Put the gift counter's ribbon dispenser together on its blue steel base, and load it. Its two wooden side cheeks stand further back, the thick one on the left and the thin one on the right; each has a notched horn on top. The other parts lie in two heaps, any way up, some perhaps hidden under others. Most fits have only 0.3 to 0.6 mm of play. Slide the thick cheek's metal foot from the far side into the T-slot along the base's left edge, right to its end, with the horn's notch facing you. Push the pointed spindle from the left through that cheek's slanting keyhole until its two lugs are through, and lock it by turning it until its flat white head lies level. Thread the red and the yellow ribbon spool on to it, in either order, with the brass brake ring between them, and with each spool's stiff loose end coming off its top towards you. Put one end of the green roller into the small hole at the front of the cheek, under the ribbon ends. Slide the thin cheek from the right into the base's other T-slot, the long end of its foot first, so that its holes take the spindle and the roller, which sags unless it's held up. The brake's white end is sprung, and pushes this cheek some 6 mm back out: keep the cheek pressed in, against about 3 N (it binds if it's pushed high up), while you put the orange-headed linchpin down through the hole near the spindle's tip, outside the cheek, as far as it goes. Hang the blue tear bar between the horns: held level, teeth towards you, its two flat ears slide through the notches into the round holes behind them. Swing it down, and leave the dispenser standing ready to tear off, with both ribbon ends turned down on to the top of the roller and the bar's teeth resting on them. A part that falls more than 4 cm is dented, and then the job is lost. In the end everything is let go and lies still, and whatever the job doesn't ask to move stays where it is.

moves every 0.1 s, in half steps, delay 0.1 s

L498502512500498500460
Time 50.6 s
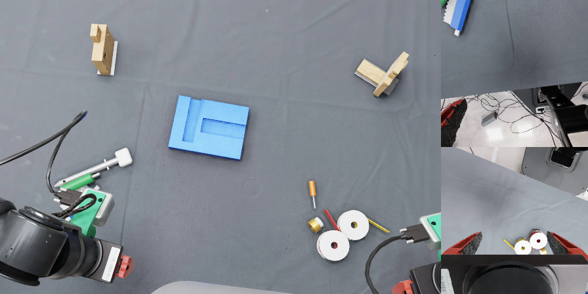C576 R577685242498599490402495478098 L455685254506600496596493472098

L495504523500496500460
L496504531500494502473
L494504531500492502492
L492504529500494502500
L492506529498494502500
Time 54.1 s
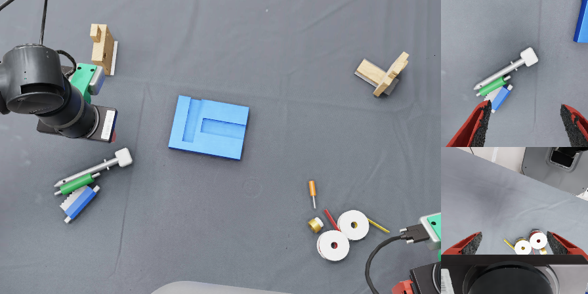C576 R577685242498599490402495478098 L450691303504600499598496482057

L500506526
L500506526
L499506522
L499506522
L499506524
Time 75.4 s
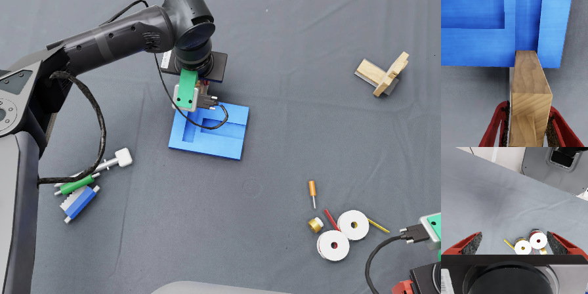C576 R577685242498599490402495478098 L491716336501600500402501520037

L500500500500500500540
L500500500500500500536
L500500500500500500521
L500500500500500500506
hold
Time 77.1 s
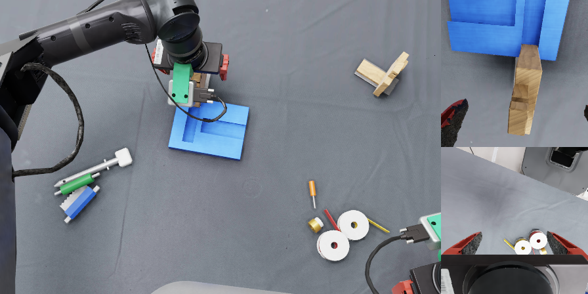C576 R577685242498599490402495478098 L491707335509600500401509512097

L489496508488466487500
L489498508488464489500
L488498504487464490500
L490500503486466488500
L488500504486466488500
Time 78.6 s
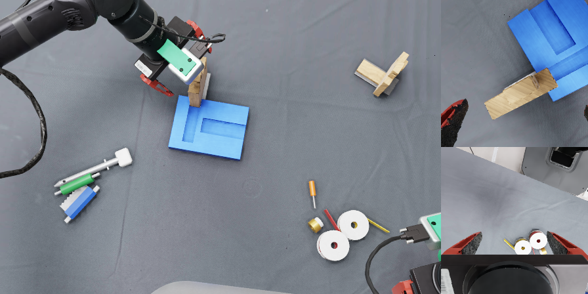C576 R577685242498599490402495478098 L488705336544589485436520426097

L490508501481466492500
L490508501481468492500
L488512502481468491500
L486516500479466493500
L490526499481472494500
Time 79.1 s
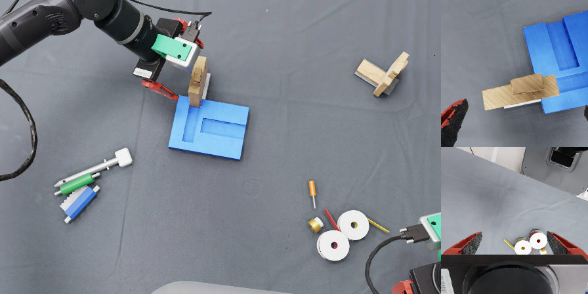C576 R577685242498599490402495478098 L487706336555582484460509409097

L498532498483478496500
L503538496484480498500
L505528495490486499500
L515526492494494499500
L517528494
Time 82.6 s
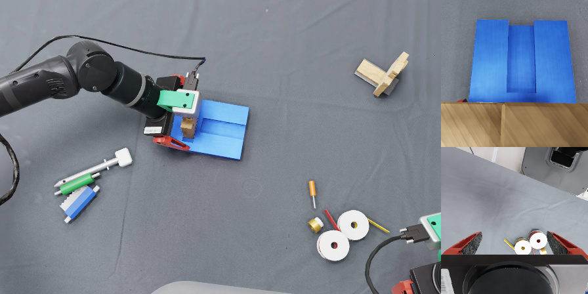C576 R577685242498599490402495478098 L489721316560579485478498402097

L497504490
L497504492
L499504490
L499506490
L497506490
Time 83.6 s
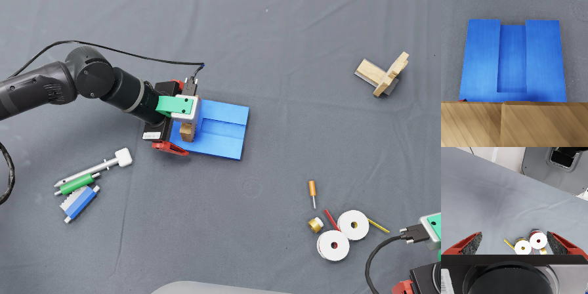C576 R577685242498599490402495478098 L488721314560579485478498402097

L499504490
L499504492
L499504492
L499504492
L499504492
L499504492
L499504492
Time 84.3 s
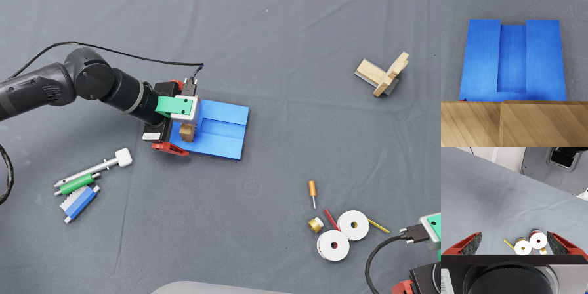C576 R577685242498599490402495478098 L488721314560578486479499402097

L499504492
L499504494
L499504494
L499504494
L499504494
L499504496
L499502496
L499502496
L499502496
L499502496
L499502496
L499502496
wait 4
L499496508
L500490518
L499490524498500502500
L491482525
L483474524
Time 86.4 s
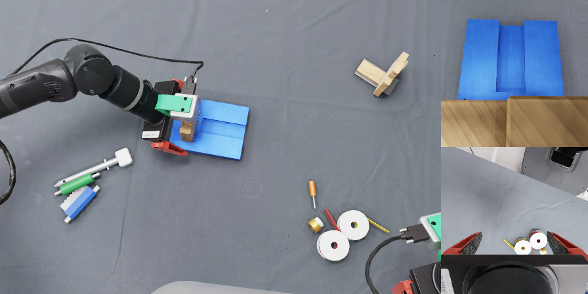C576 R577685242498599490402495478098 L488721314560578483478496403098

L479466527506498501500
L471460528506498501500
L472456532508496499500
L478462533508496499500
L476466531508494503500
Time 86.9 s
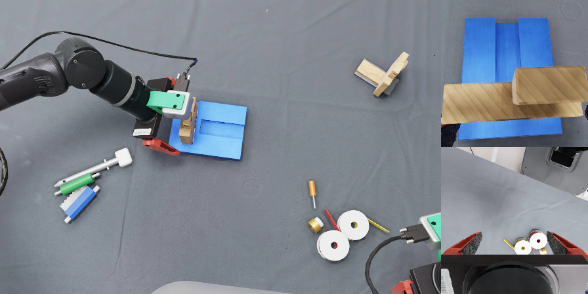C576 R577685242498599490402495478098 L484718313559579480477493403098

L474466530507492505500
L467466527505492507500
L470468528507492507500
L480474533511488509500
L481480527510486515500
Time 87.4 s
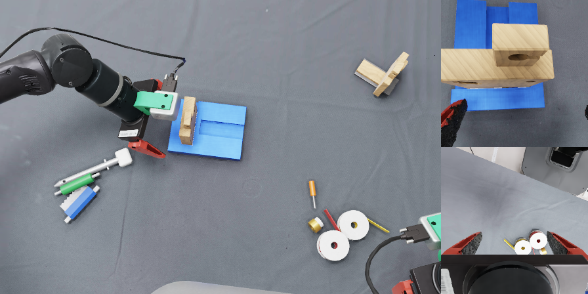C576 R577685242498599490402495478098 L478716311553582479480487403098

L479482523508486515500
L488480528511490509500
L488480528511488509460
L483482524510486513460
L481484523512486513467
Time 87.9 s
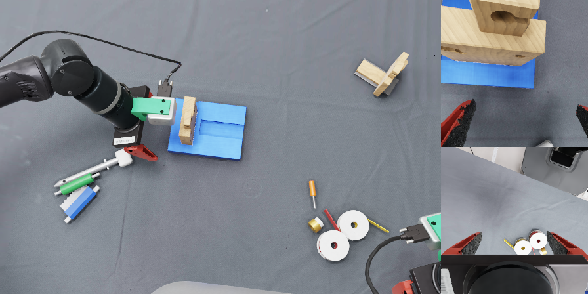C576 R577685242498599490402495478098 L472717308542589480491483402074

L488482528513488506487
L487482524513488506495
L485486522512484511500
L484488516512484513500
L491486521513488506500
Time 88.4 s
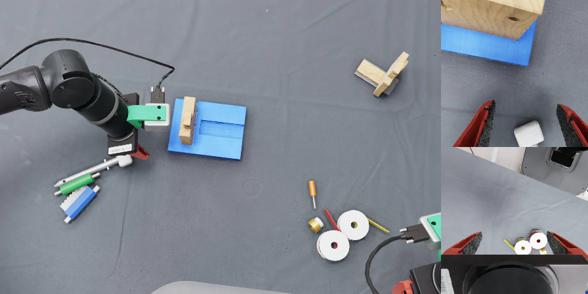C576 R577685242498599490402495478098 L467718306532594485503483402051

L491486519513488504500
L487488520513484506500
L486488518513484506500
L489488520513486506500
L497486523512492500500
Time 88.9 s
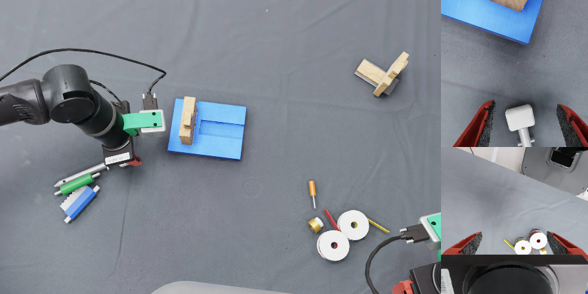C576 R577685242498599490402495478098 L462719303523597490516486402051

L499486522512492498500
L497486523512488500500
L495486523512488502500
L497486523512490500500
L499486522512492500500
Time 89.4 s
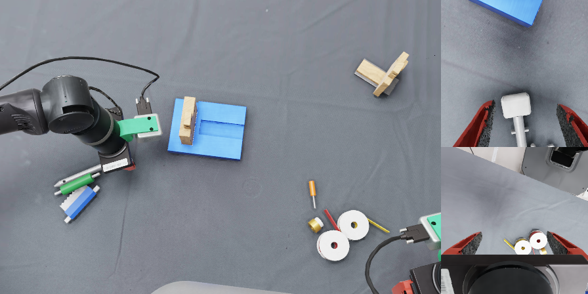C576 R577685242498599490402495478098 L459719301518598494524489403051

L499488522512492500500
L501486524512492498500
L503486524512492496500
L501486526512492496500
L503486526512494496500
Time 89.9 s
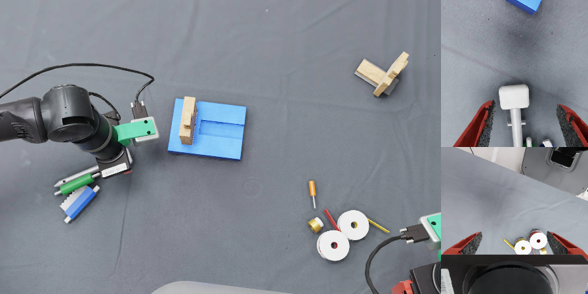C576 R577685242498599490402495478098 L457720300514599497530493405051

L503486526512494496500
L505486526512494496500
L503486526512494496500
L505484526510494497500
L505484526509494495500
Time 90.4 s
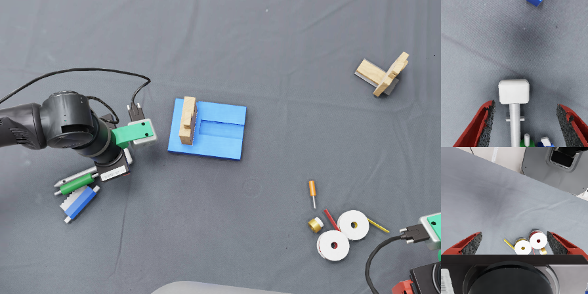C576 R577685242498599490402495478098 L456720299512599499534495406051

L506486527511496494500
L506486527511496494500
L507486525512494496500
L507484525512494496500
L507486525509496495500
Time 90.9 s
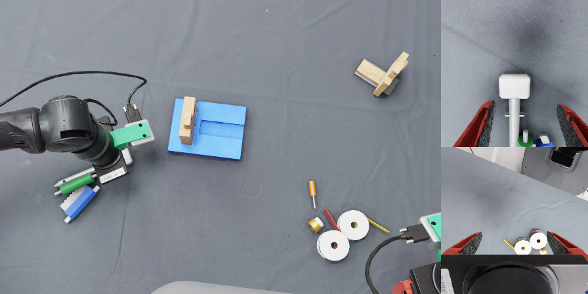C576 R577685242498599490402495478098 L455721298510599501537497407051

L505486526509496495500
L504486528510494497500
L506484527511496494500
L510484529511498494500
L512484529509498495500
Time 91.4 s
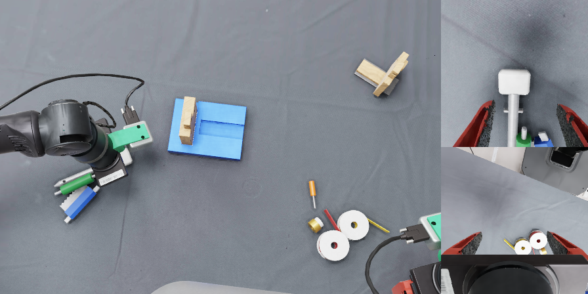C576 R577685242498599490402495478098 L453721298509600502539498408051

L512484529509498493500
L514484528509500493500
L509488525507500495500
L504492518
L503494510
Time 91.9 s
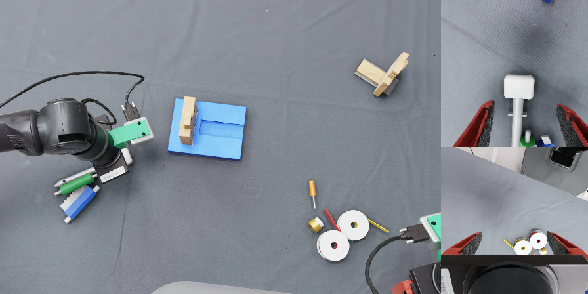C576 R577685242498599490402495478098 L455720300511599504539500408051

L501498506
hold
hold
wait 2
L502512502
L502524502
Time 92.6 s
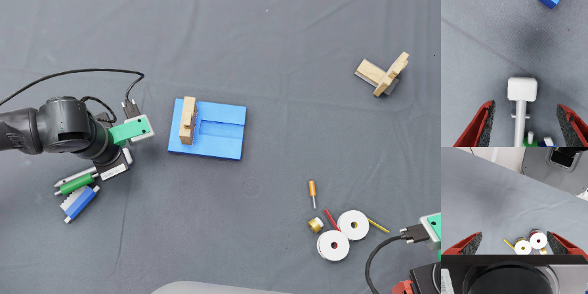C576 R577685242498599490402495478098 L455719301511599506540501408051

L504532499
L507536493498504500500
L511528492
L509526491
L507526493
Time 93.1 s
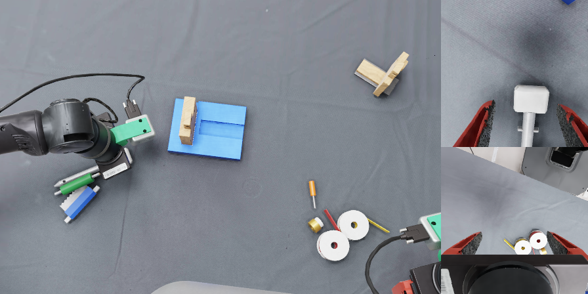C576 R577685242498599490402495478098 L455725303511599507540502408051

L505526493
L507524491
L507516493
L505510493
L505506493
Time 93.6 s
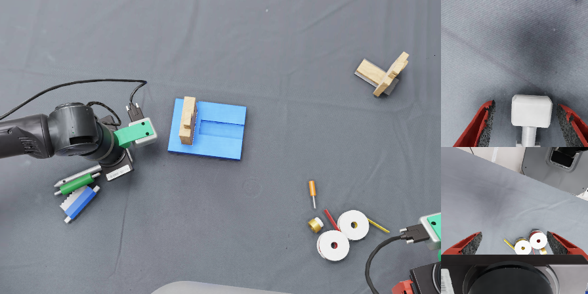C576 R577685242498599490402495478098 L455729302511599506540502408051

L503504494
L503504494498502498460
L503502496498502498460
L501502496498500500464
L500502498500500500470
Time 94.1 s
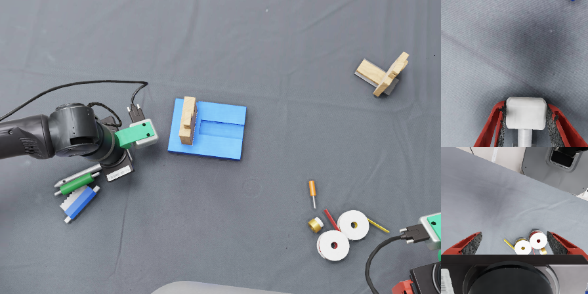C576 R577685242498599490402495478098 L455729302512599506539501408032

L502502498500500500470
L502502498498500500470
hold
hold
L500490498
L498478498
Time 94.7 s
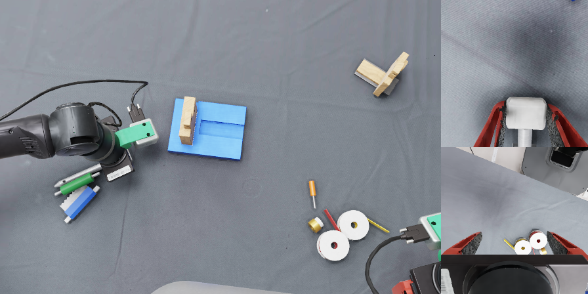C576 R577685242498599490402495478098 L455729302511599506539501408032

L498466500
L495460507
L493458509
L489466510
L489478510
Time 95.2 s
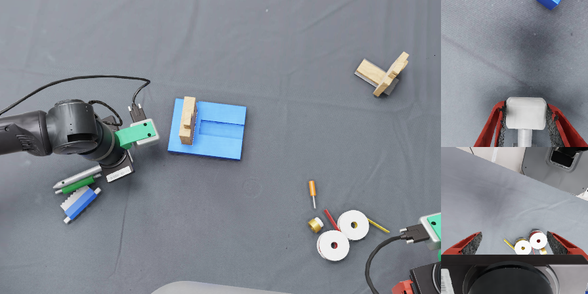C576 R577685242498599490402495478098 L456724301512599504538499407032

L491486509
L493490507
L495490505
L495490505
L495490507
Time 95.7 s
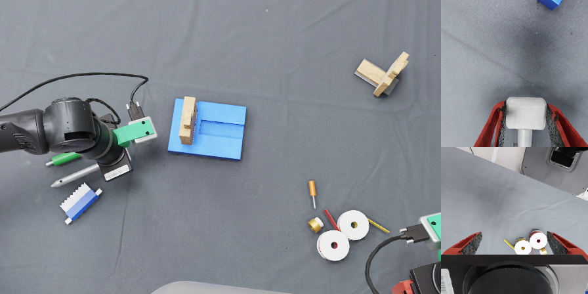C576 R577685242498599490402495478098 L456723301512599504538499407032

L495494507
L496496503
hold
hold
hold
